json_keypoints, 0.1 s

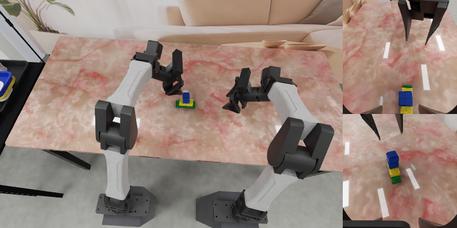R 426 -184 108, 28 77 -58, 95 -33 3, 63. L 466 27 145, 12 -82 -56, -99 -7 -10, 62. Camera -2 45 787, 46 2 -89, 5 -100 1
{"right": {"points": [392.0, -275.9, 177.3, 387.1, -170.4, 106.8, 465.1, -197.3, 109.6]}, "left": {"points": [451.7, 125.1, 212.3, 425.3, 23.5, 141.3, 506.4, 29.5, 149.5]}}

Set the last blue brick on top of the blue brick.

{"right": {"points": [391.9, -275.8, 177.2, 386.8, -170.3, 106.7, 465.2, -197.3, 109.5]}, "left": {"points": [442.9, 143.5, 214.7, 419.3, 40.9, 144.1, 500.1, 50.0, 151.0]}}
